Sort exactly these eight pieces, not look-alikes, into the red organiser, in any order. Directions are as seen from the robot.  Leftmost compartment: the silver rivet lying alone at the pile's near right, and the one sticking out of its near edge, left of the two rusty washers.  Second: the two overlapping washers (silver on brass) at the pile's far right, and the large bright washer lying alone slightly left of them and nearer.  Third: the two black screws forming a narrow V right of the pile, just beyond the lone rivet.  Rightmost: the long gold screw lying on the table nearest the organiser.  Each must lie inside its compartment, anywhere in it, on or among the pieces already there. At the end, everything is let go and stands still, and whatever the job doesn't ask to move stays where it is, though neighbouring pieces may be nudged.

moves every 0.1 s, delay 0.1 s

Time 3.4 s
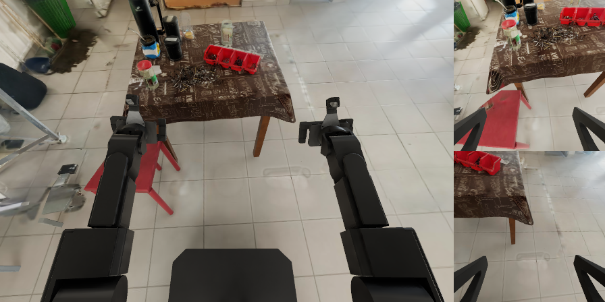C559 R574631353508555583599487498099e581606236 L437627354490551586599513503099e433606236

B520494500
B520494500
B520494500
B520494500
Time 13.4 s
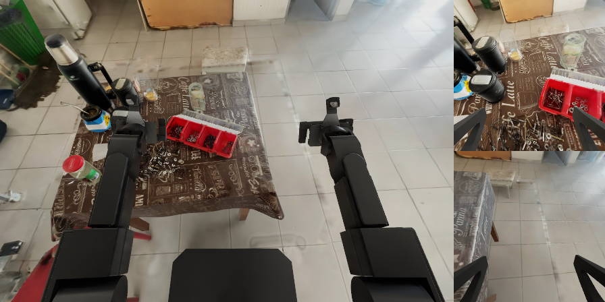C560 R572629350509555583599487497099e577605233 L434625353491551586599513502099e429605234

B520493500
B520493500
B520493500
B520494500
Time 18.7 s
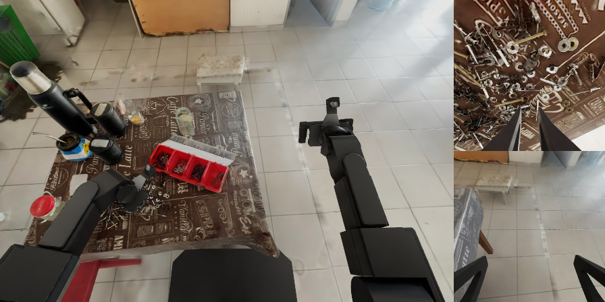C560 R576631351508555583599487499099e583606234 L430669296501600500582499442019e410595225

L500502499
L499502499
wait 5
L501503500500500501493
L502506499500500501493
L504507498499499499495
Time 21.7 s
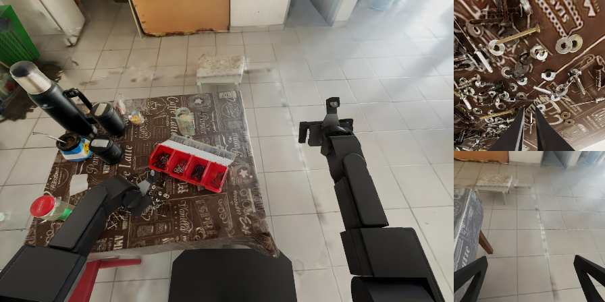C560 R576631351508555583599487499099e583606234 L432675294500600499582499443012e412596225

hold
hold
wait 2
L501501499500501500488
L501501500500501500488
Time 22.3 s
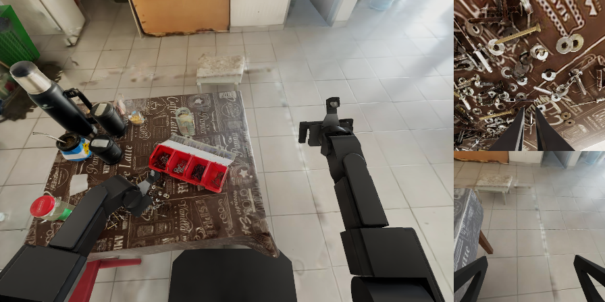C560 R576631351508555583599487499099e583606234 L432675294500600499582499443007e412596225

hold
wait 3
L500498500
L499496499
L500490500
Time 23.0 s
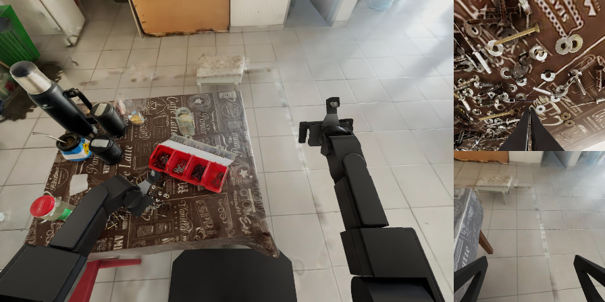C560 R576631351508555583599487499099e583606234 L432675294500600499582499442002e412596225

L499484500
L500473502
L498465501502499500499
L499457513
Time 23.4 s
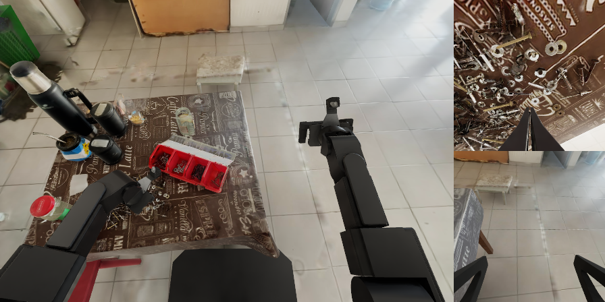C560 R576631351508555583599487499099e583606234 L434669295500600497581498442002e412596225

L501451527502499501499
L502465533504499501499
L503479534506499500499e491493525
L500495512e489493513
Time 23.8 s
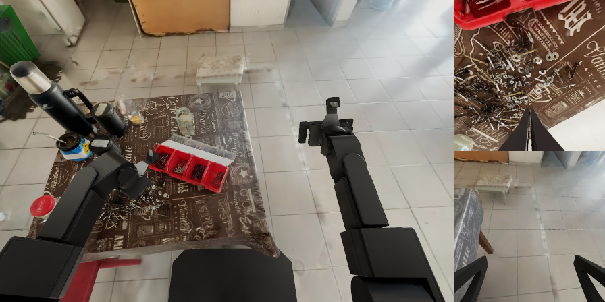C560 R576631351508555583599487499099e583606234 L436655303500600499583500444002e412596229

L496501499
L491501498
L491500498
L492499498
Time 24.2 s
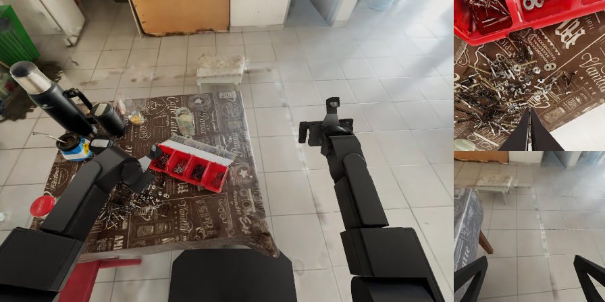C560 R576631351508555583599487499099e583606234 L438655305501600500582499443002e411595232

L492499498
L494499498
L497499499
hold
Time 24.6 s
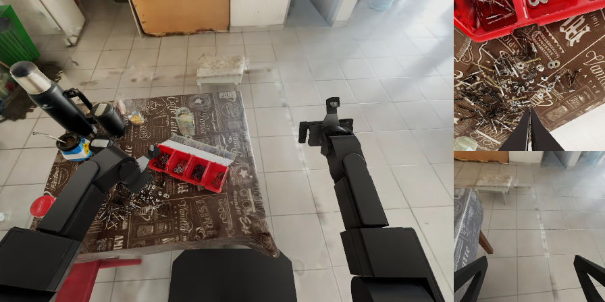C560 R576631351508555583599487499099e583606234 L436655305500600500582500443002e410594232

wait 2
L501500506
L503500511500499499499
L507500521
L510498531e502495534
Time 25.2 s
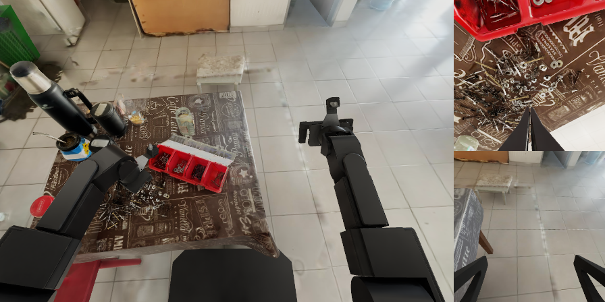C560 R576631351508555583599487499099e583606234 L434655307499600499583501444002e410594234

L518499548e509494552
L520502558499501500499
L519508564
L525514562
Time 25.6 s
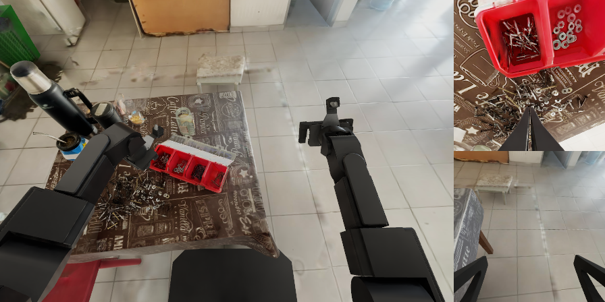C560 R576631351508555583599487499099e583606234 L438653326499600501584501445002e413591251

L519528537497499499499
L511536519496498500499
L505535502496499501499
L505529495496499501499
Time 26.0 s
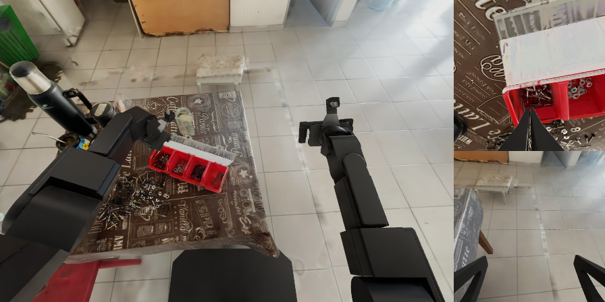C560 R576631351508555583599487499099e583606234 L442661342500600502585501447002e422587269

L506517498
L508509503
L509503505
L509501503
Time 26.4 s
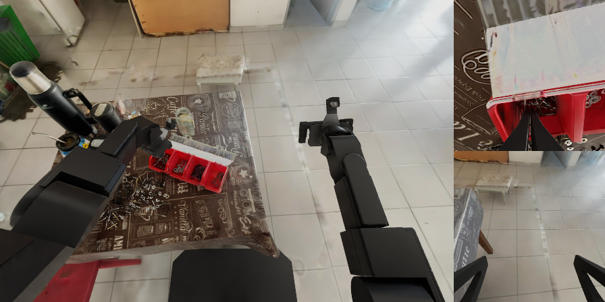C560 R576631351508555583599487499099e583606234 L441668340499600500585501448002e424587271

L509500503
L510500503
L510500503
L510500503
L507500503
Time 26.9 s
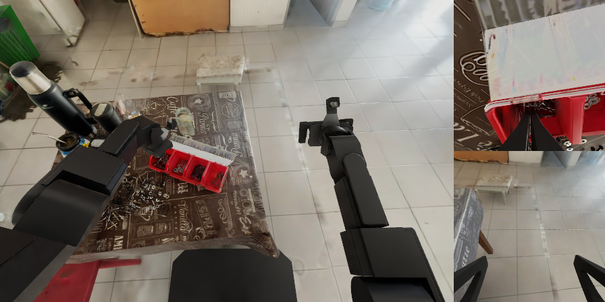C560 R576631351508555583599487499099e583606234 L442668340499600500585500448001e425587272

L503500502
hold
hold
hold
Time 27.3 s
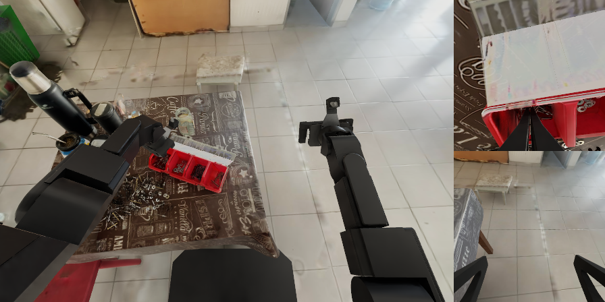C560 R576631351508555583599487499099e583606234 L444668341500600500585500447001e425587273

L500501500499500500514
L501500500500500499510
L501500500500500499507
hold
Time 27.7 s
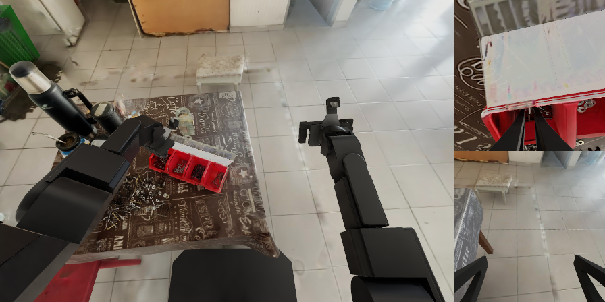C560 R576631351508555583599487499099e583606234 L444668341500600499585500447011e426586273

hold
hold
L499494499
L499489499
L501476498502501500513
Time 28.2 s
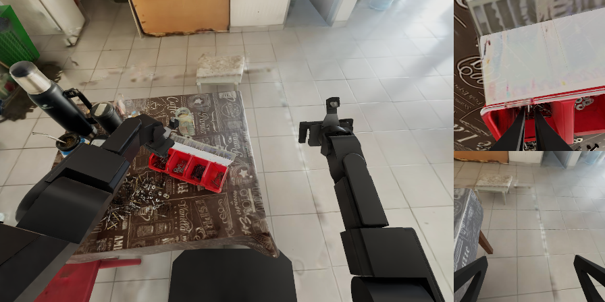C560 R576631351508555583599487499099e583606234 L444667341499600498585500447011e425587272

L498469490501501500513
L498472468502502500508
L501475452503502500500
L508488437502504499500
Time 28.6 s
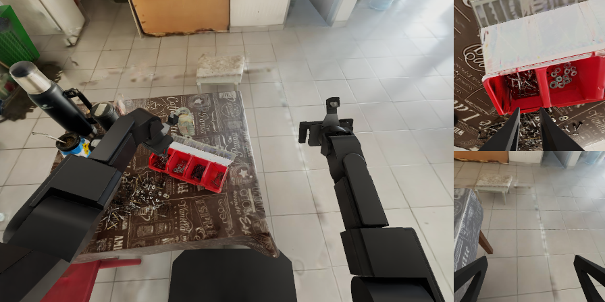C560 R576631351508555583599487499099e583606234 L446656334499600498584499445022e421591262

L510495435502504499500
L511507441502503499500e481505451
L512519445502503500500e484501459
L509529458500506502500
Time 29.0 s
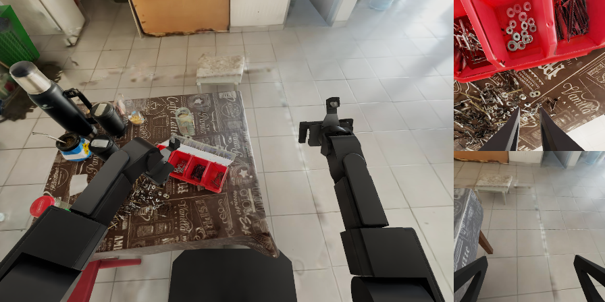C560 R576631351508555583599487499099e583606234 L451658310501600500582499443022e416596241

L510532470499505501500
L505526484
L504523488498501500500
L505518489
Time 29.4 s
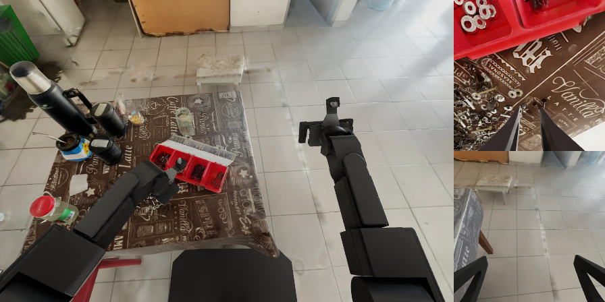C560 R576631351508555583599487499099e583606234 L454667301500600501579501439022e415597235

L503515489
L501511491
L501510491
L501508492
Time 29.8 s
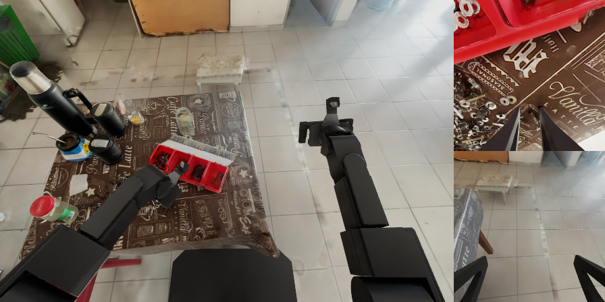C560 R576631351508555583599487499099e583606234 L455670300501600501579500439022e416598235

L501507492e498499501
L501505493e498499501
L499504494
L496502498
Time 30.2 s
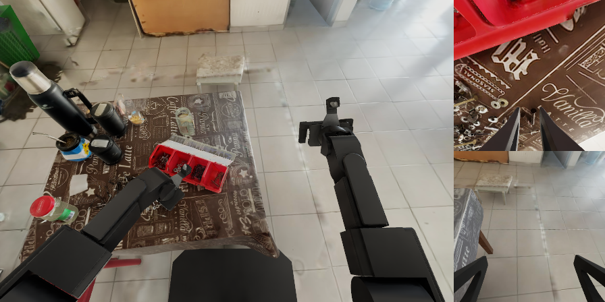C560 R576631351508555583599487499099e583606234 L457672299501600500578499438022e416598236

L496502498
L496502498
L496502498
L497502498
L497501499
L498501499
hold
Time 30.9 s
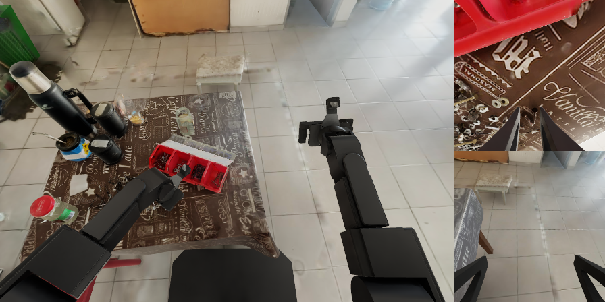C560 R576631351508555583599487499099e583606234 L456672298501600500579499438022e416597236

hold
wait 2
L501502498500500500494
L502504496500500500494
L502505495
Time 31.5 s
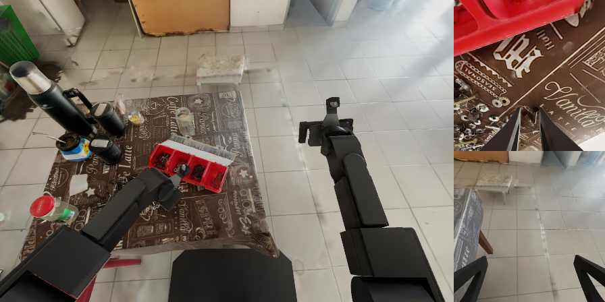C560 R576631351508555583599487499099e583606234 L456672298501600500579499438019e416597235

L502505494
L503504496
L503504497
L503503498
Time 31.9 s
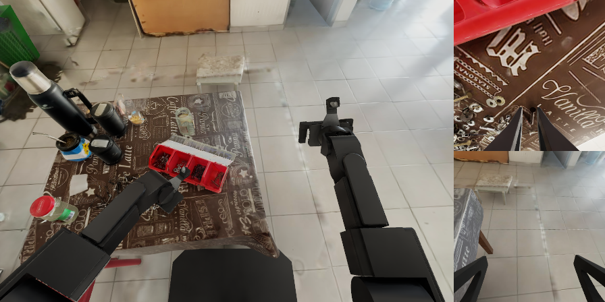C560 R576631351508555583599487499099e583606234 L456673297501600499579499439017e416598235

L503502498
L504501499
L504501499
L504501499
L503501499
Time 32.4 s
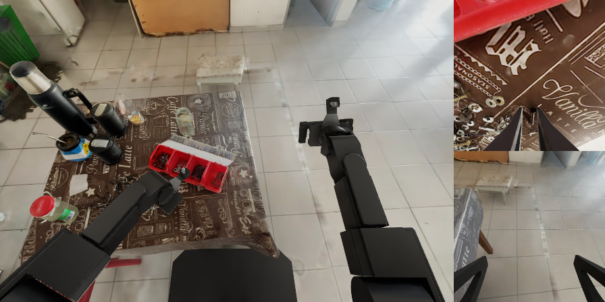C560 R576631351508555583599487499099e583606234 L456674296500600499579499439017e416598234

L502500500
L502500501
L502500500
hold
L502500501
hold
hold
L502500501
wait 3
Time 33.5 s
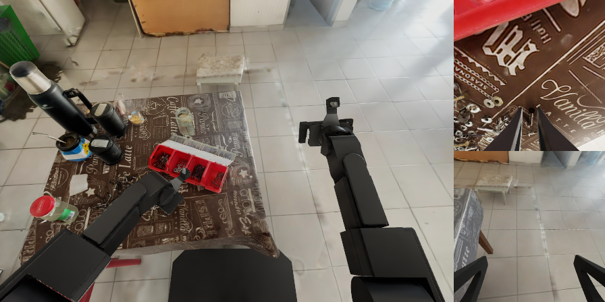C560 R576631351508555583599487499099e583606234 L456674296500600499579499438017e416598234

hold
L501502500
L502503499
L502505498
L500506498
L498505498
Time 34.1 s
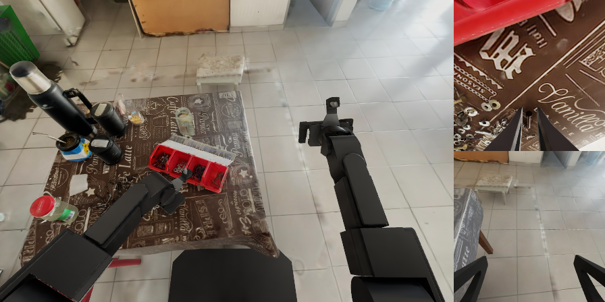C560 R576631351508555583599487499099e583606234 L457675296501600500579500438017e417598234

L498503498
L498502499
L499502499
L499502499
hold
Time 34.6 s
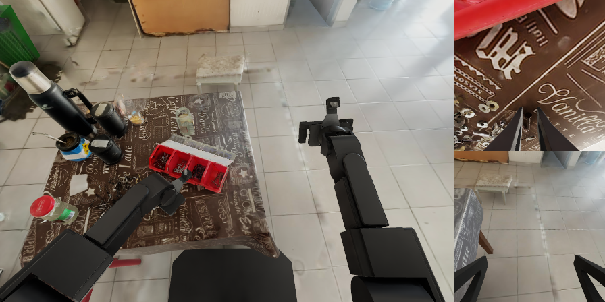C560 R576631351508555583599487499099e583606234 L457675296500600500579499438017e417598234

hold
hold
L500500500500500500483
L500500500500500500483
L500500500500500501494
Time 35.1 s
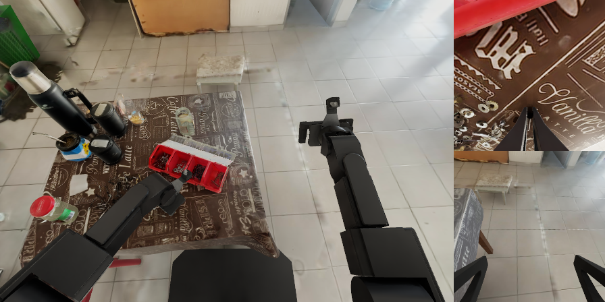C560 R576631351508555583599487499099e583606234 L457676296500600500579499438006e417598234

L500500500500500501494
L500500500500500500494
L500498500
L500495500
L499490500
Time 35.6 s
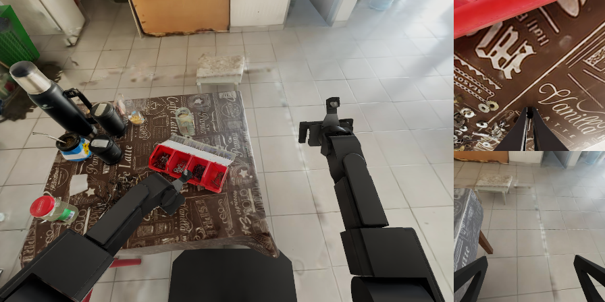C560 R576631351508555583599487499099e583606234 L457676296499600499579500438006e417598234

L500484501
L500474502
L497466502501498500494
L502454517503497500494
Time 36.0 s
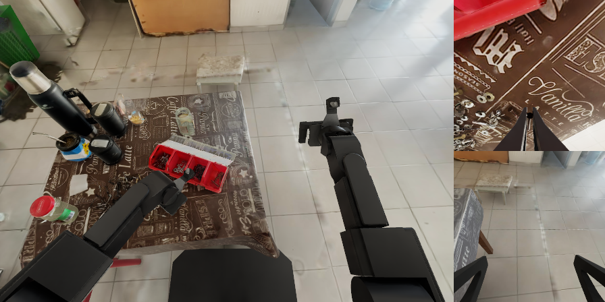C560 R576631351508555583599487499099e583606234 L459670295500600497579499438006e417598234

L512448530503497499494
L517464533504498498494e501496528
L517479534505499498494e501495531
L507493515
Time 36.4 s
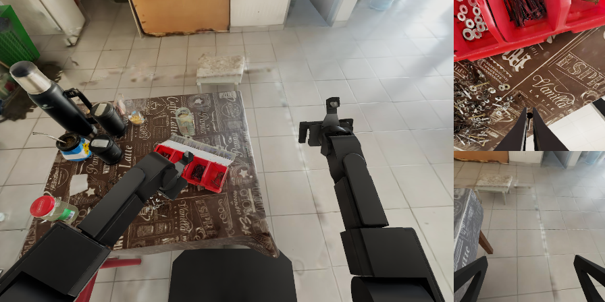C560 R576631351508555583599487499099e583606234 L462656303500600499581499442006e416597238

L499499504
L497501500
L497500500
L497500500
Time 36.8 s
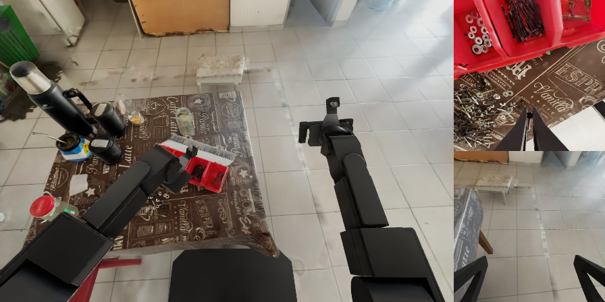C560 R576631351508555583599487499099e583606234 L464654305500600500581500441006e417597242

L497500501
hold
L502500505
L506500510
L513499522501499500494
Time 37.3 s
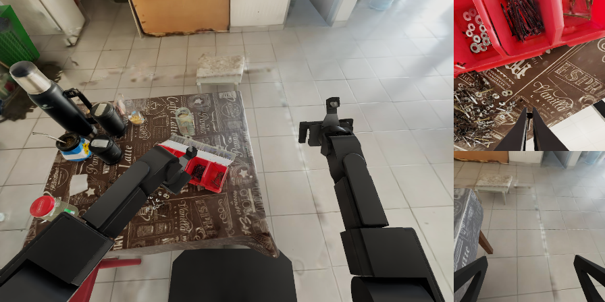C560 R576631351508555583599487499099e583606234 L463655305499600498581500441006e417596243

L522496531e514497533
L533500544501498499494e525496547
L536505554501498500494
L531517544501497500494
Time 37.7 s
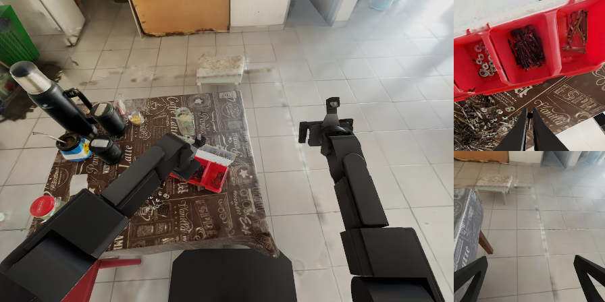C560 R576631351508555583599487499099e583606234 L471655318500600499582500443006e423596254

L520527526500497501494
L504530506497497502494
L497527499497498502494e507497509
L500515502e503497508
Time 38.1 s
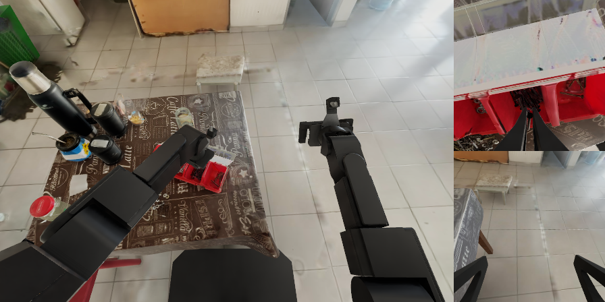C560 R576631351508555583599487499099e583606234 L478664327500600499585499447006e434595265

L501507504
L501501505
L503499504
L504498504
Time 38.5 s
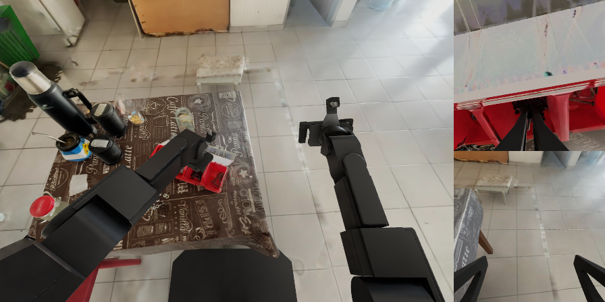C560 R576631351508555583599487499099e583606234 L477668327499600499585500447006e434594267

L504498504
L505498504
L505498504
L504498503
L502499502
hold
